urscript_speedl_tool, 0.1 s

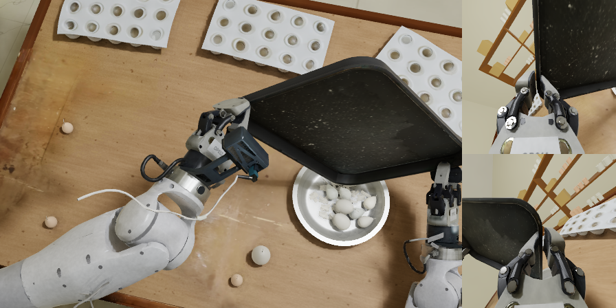R 407 923 304, 3 -33 94, 66 72 23, 7. L 19 739 346, 54 -1 84, 61 69 -39, 7. Camera 1111, 0 94 33, 100 0 0

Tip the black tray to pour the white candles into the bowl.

speedl(in_tool([-0.005, 0.000, -0.002, 0.00, 0.00, 0.00]), a=5) # right
rq_move(255) # right
speedl(in_tool([-0.007, 0.002, -0.010, 0.00, 0.00, 0.00]), a=5) # left
rq_move(255) # left
